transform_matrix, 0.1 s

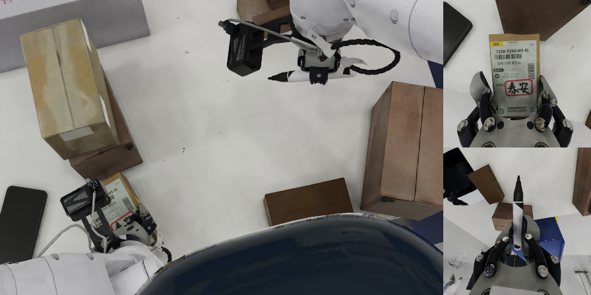R 475 -205 285, -10 -10 -99, 93 -37 -5, 16. L 386 152 65, 60 9 -79, 23 -97 7, 91. Camera 189 22 1045, 27 -8 -96, -27 -96 0
right matrix: 0.359 0.928 -0.096 0.475 0.925 -0.368 -0.097 -0.205 -0.125 -0.054 -0.991 0.285; gripper: 0.016
left matrix: 0.763 0.232 0.604 0.386 0.224 -0.970 0.089 0.152 0.606 0.068 -0.792 0.065; gripper: 0.091

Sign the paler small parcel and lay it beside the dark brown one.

right matrix: 0.358 0.929 -0.097 0.475 0.925 -0.367 -0.097 -0.204 -0.126 -0.055 -0.990 0.285; gripper: 0.000
left matrix: 0.706 0.334 0.625 0.379 0.388 -0.920 0.054 0.138 0.593 0.205 -0.779 0.083; gripper: 0.065
